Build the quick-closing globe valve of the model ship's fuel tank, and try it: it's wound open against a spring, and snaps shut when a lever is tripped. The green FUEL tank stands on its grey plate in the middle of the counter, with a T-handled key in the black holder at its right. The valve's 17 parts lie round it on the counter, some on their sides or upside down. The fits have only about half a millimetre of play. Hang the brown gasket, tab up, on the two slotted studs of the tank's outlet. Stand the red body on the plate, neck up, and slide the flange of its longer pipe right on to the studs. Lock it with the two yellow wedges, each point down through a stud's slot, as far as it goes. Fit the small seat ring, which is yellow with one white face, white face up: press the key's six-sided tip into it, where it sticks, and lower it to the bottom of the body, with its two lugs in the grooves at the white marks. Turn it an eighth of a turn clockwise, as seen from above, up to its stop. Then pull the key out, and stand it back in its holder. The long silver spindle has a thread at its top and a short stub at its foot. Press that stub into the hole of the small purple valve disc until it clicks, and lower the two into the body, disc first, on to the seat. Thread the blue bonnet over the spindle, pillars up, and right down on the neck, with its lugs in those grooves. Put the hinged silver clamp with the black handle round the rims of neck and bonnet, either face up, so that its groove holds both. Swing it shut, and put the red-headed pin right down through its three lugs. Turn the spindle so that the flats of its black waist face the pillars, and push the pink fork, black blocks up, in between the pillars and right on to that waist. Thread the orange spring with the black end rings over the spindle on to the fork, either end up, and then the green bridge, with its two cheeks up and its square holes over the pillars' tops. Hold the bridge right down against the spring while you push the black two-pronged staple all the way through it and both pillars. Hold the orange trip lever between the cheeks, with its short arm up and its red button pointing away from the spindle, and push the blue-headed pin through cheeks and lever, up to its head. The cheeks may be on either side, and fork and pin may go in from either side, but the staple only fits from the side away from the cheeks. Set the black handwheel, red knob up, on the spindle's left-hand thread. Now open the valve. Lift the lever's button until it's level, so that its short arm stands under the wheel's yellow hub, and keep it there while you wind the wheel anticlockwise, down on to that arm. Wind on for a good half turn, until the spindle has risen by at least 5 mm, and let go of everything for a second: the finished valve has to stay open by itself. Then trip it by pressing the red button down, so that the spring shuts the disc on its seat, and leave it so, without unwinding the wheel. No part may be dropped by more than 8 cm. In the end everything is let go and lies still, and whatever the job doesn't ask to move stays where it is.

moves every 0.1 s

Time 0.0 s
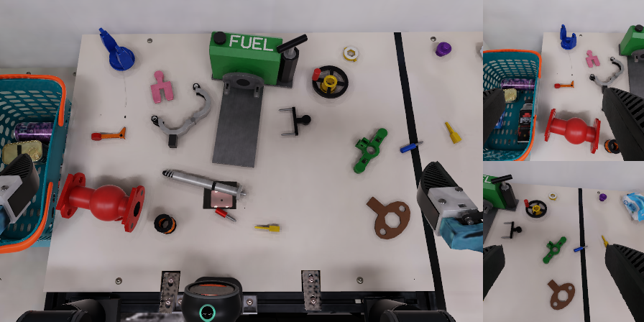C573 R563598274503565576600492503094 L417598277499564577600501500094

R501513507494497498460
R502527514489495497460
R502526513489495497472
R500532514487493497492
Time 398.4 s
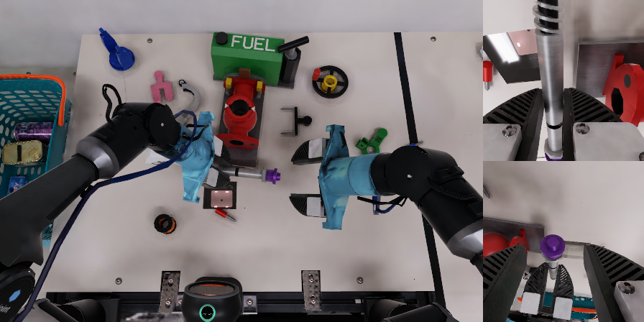C573 R518653285454587519494518402053 L485668293540592498516495599018

R510491500511490501500 L484481529510494499490
R510492501511490501500 L484481528510494500490
R510492501511491501500 L483478531512494500490
R509492501511491500500 L482476532513494500490
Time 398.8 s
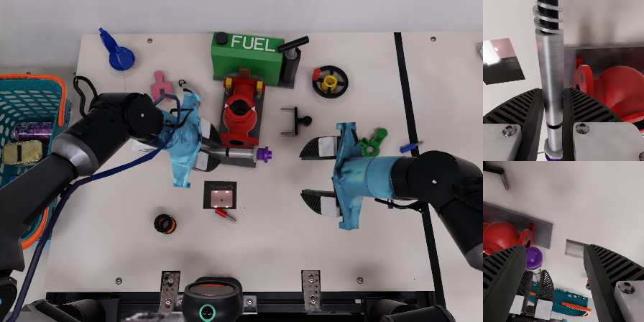C573 R522650286452584525504531405053 L481661302541591511510484598018

R509491500512491500500 L481474532513494499490
R511490501514490499500 L487470534516496498490
R512489501515490498500 L493468534519499498490
R509492501512492499500 L497474528517501499490
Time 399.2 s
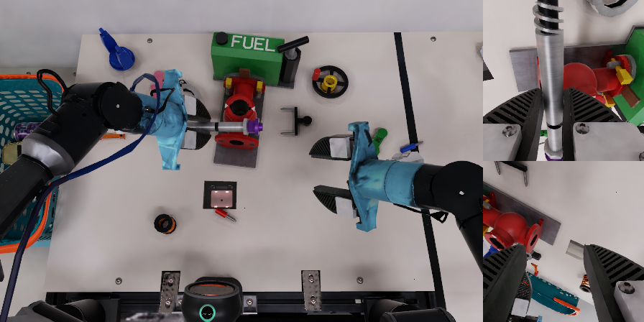C573 R527646287450580533514545412053 L477652312542587527504469595018

R509491501514491498500 L503473526519504499490
R511490501516490497500 L508470526521507498490
R513488501519489495500 L512465527524508498490
R513487502520489494500 L515461528525508498490
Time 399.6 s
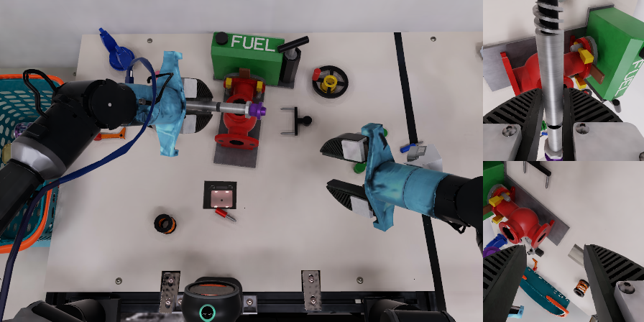C573 R531642287450576541523557421053 L478645318546580539510452587018

R512487502520490493500 L518459526525508498490
R512487502519490493500 L520458523525509498490
R512487501519491492500 L520457520526509499490
R512487501520491491500 L520456519526508499490
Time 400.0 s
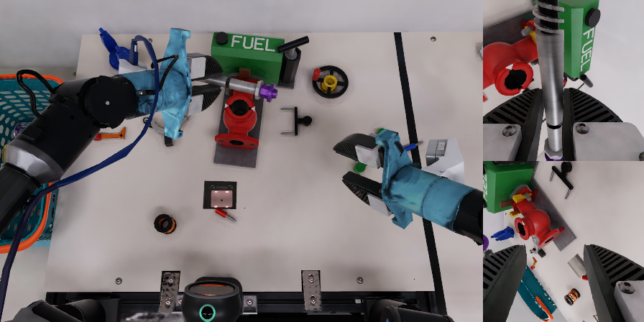C573 R535637288451570552536570439053 L483634325551568552517432571018

R512488501520492490500 L519455518526507500490
R512488501519492489500 L519454517526506500490
R511488501519493489500 L518453514527505500490
R511488501519493488500 L517452513527505501490
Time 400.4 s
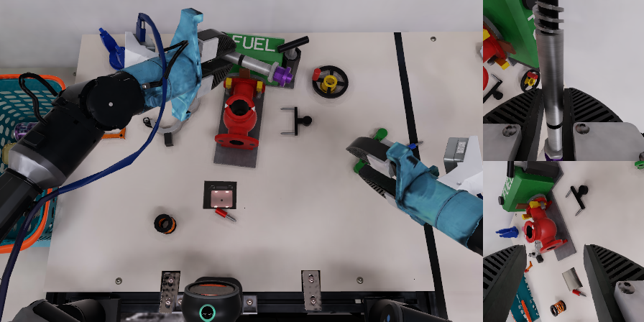C573 R541632288455562564551577461053 L490621331557551565523415547018

R506492501513495492500 L514452512527503502490
R502497501506497496500 L511453511526502503490
L507453510526499504490
L504454510525498505490
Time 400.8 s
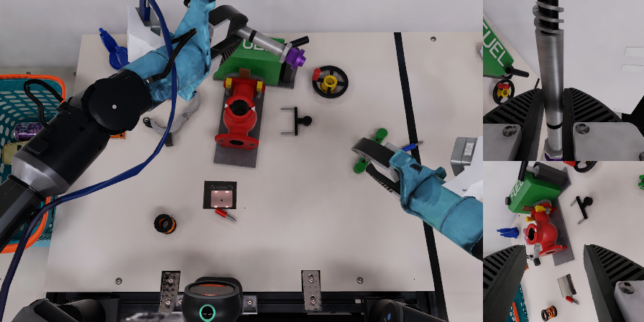C573 R542631288456560567557576469053 L494608334558535574528407522018

L504452508526497505490
L504450506526497505490
L506447502527497504490
L507445498528498504490
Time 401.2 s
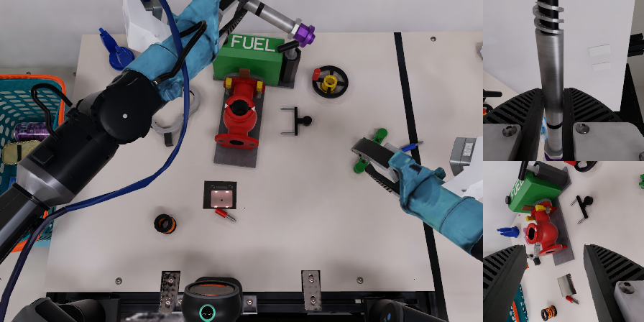C573 R542631288456559567557577470053 L496596336555519582533406499018

L505457498522499502490
L505456495521499501490
L506452493523499501490
L505460493519499501490
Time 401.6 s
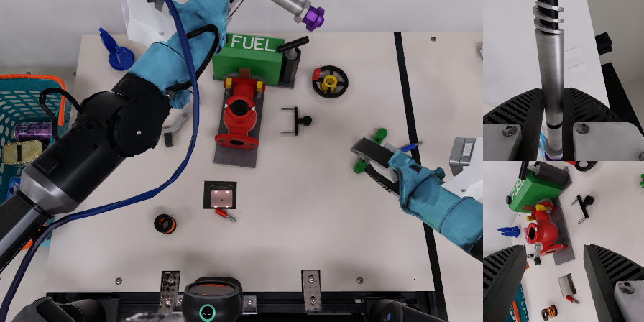C573 R542631288456559567557577470053 L498586335554505584536409482018

L500457493520496502490
L496455493522493504490
L492452492523489506490
L488452492523486505490
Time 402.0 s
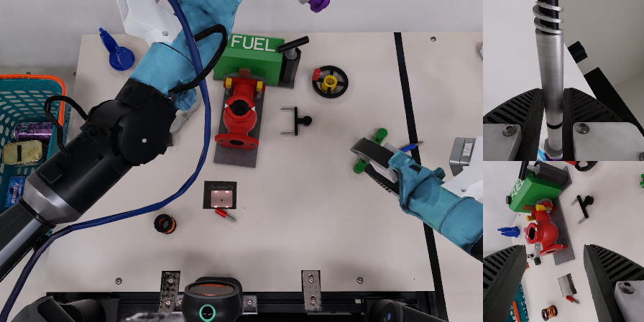C573 R542631288456559567557577470053 L498575334550491586544417466018

L483455491522484506490
L481459491520483507490
L479466491517481509490
L478471490515480510490
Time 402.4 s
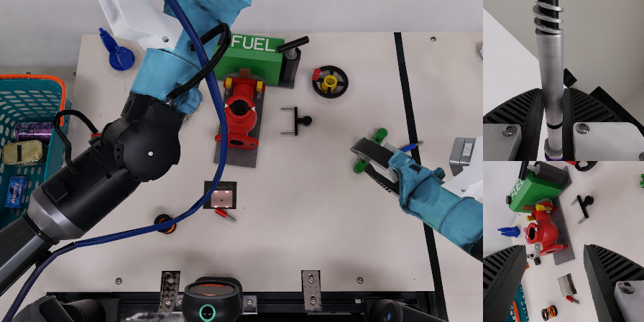C573 R542631288456559567557577470053 L494565332536478590558429459018

L477478490512480511490
L477483490510479512490
L479490491507479513490
L480495491505480514490
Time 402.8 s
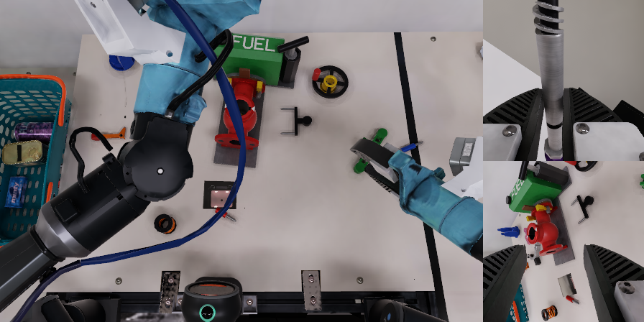C573 R542631288456559567557577470053 L487561329520474594574442467018

L483504491502481516490
L486510492499482517490
L492521493496485519490
L496530495494487520490
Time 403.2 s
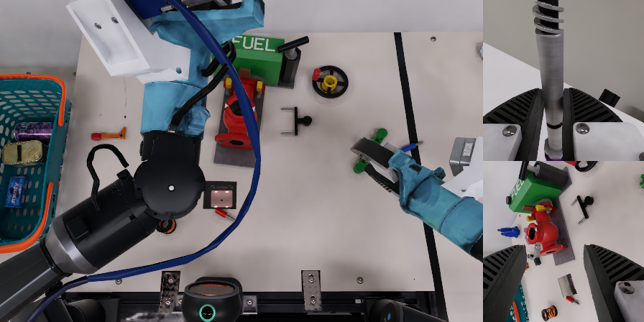C573 R542631288456559567557577470053 L482564327508478597588455483018

L504539498492491520490
L511544500491495519490
L514542501492497516490
L516543501492500515490
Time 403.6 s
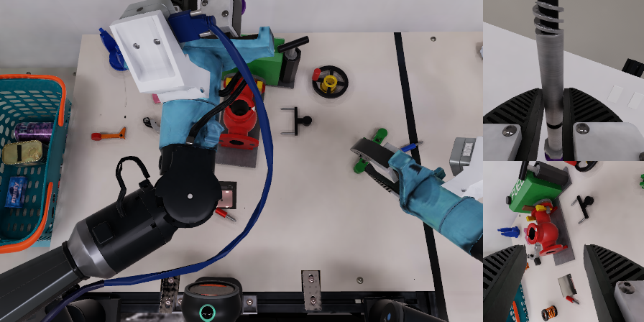C573 R542631288456559568557577470053 L483575327505488599595468492018

L517543501492501514490
L517545500492503513490
L515533500494503510490
L516534499494504510490
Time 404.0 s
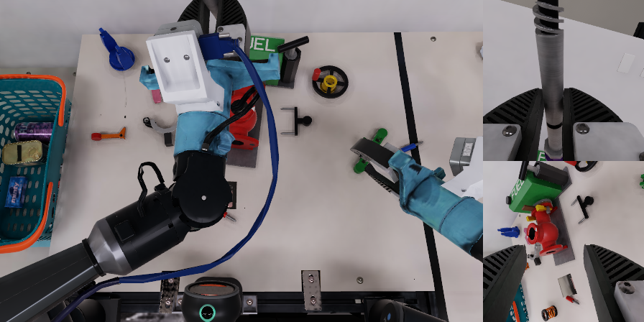C573 R542631288456559568557577470053 L486589327506499600598479494018

L517538498493504511490
L518545497492505513490
L516535497494504510490
L515537496494504510490
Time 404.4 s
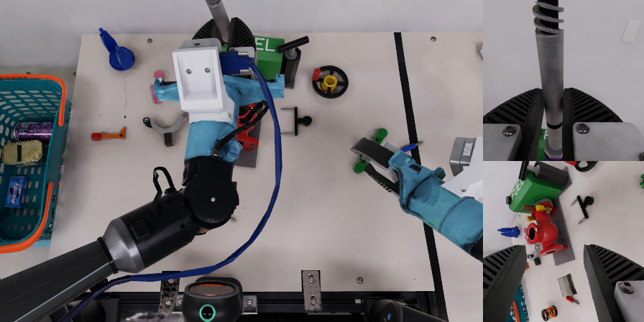C573 R542631288456559568557577470053 L489600326508508599599487493018

L514539495493504511490
L514543494492505512490
L512535495494504510490
L511532495496504508490
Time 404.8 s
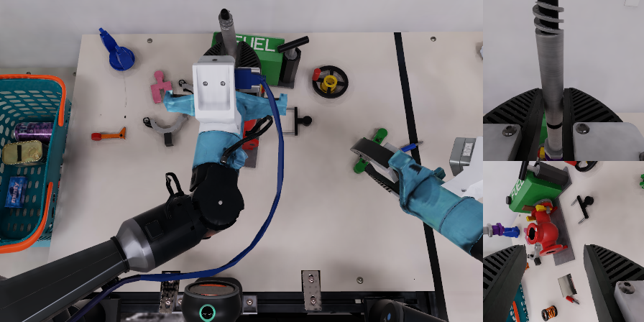C573 R542631288456559568557577470053 L491611325510517598599495491018

L509528496497504507490
L508527496497503507490
L509524496498503506490
L508518497499503505490
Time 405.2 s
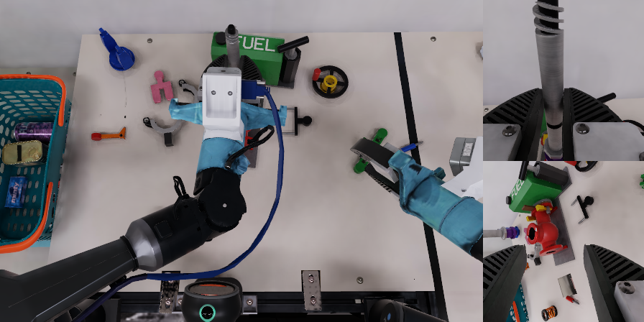C573 R542631288456559568557577470053 L492618324510521597599500490018

L507516497499503503490
L506514498500503502490
L506513498501502502490
L506513499501502502490
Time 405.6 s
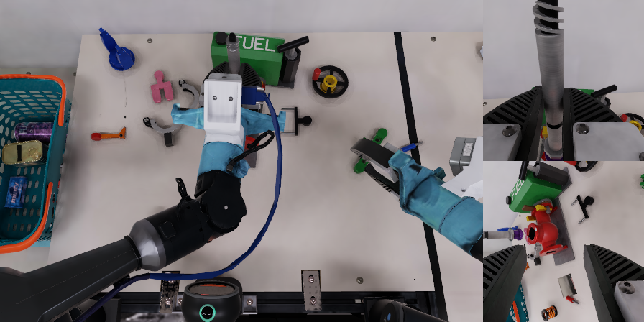C573 R542631288456559568557577470053 L492622324510523597599499490018

L506512499502502503490
L506510499502502503490
L505507499502502503490
L504504499502502502490
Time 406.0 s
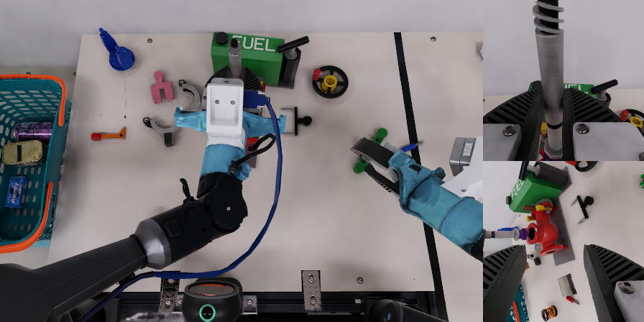C573 R542631288456559568557577470053 L492625324511524597599500489018

L504502499502502502490
L504501499502502502490
L504501499502502503490
L504501499502502503490
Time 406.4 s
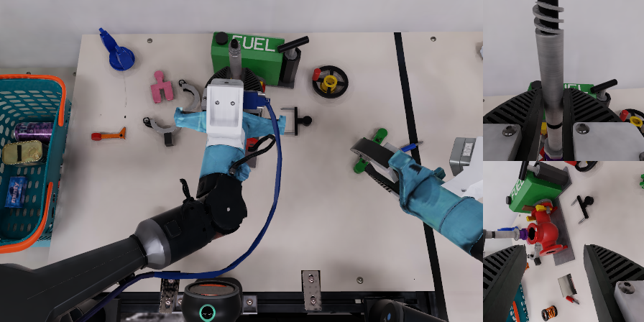C573 R542631288456559568557577470053 L492625324511523597599500489018

L504501499502502502490
L503501499
hold
hold
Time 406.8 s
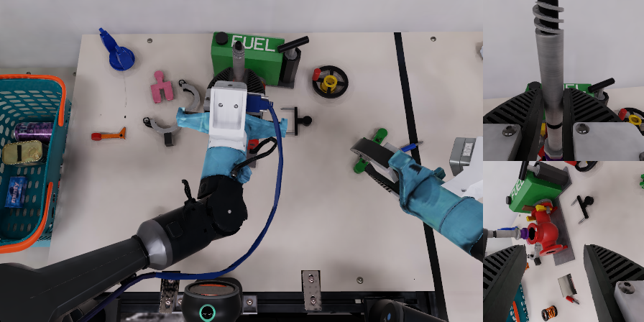C573 R542631288456559568557577470053 L493625324512522597599502487018

hold
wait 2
L499502501
L499506501
L500508501
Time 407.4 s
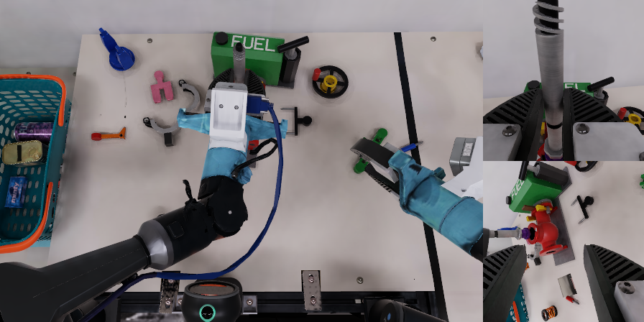C573 R542631288456559568557577470053 L494627324513522597599502486018

L499509501
L499505501
L498502501
L498499501
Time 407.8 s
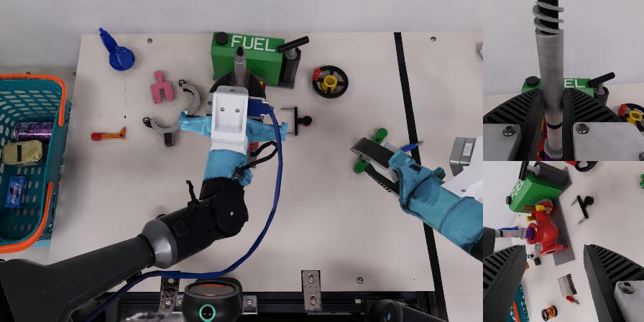C573 R542631288456559568557577470053 L494629324513523597599502486018

L498499501
L498499501
L498499501
L498499500
hold
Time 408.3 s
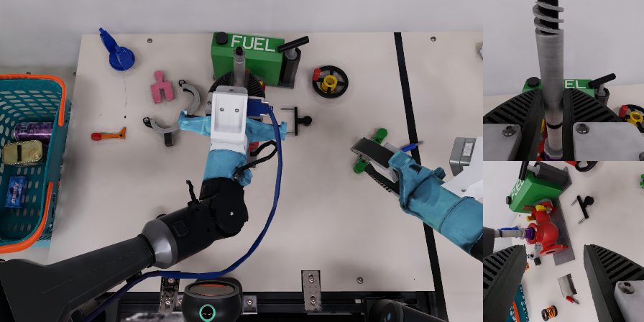C573 R542631288456559568556577470053 L493629324512522597599502487018

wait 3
L500501501
L499502501499500500490
L499503501
L500505501
L500506501
L500507501
L500506502
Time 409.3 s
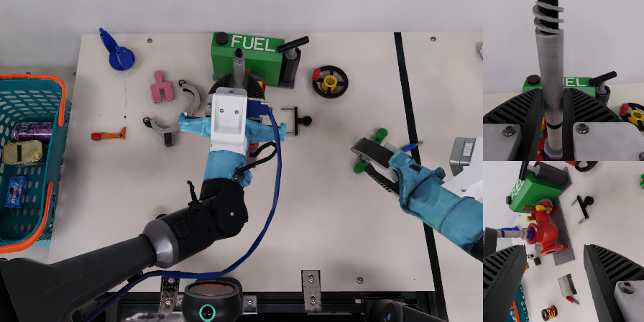C573 R542631288456559568556577470053 L493630324512523597599502487018

L499506502
L499506501
L500507501
L500505501
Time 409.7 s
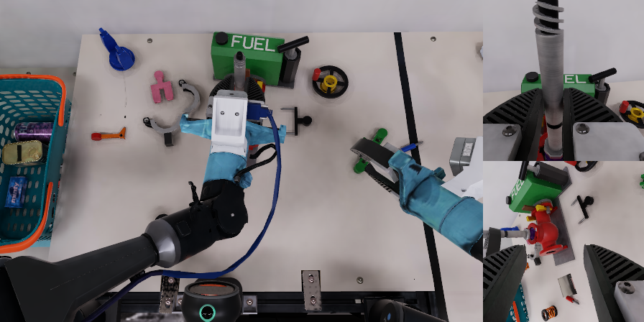C573 R542631288456559568556577470053 L494632323513523596599502486018

L499503502
L498501502
L498501502
hold
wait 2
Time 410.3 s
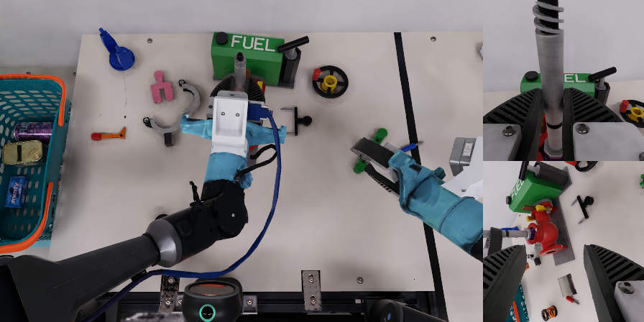C573 R542631288456559568556577470053 L494632323513523596599502486018

L499502500
L500503500
L500504500
L500504500
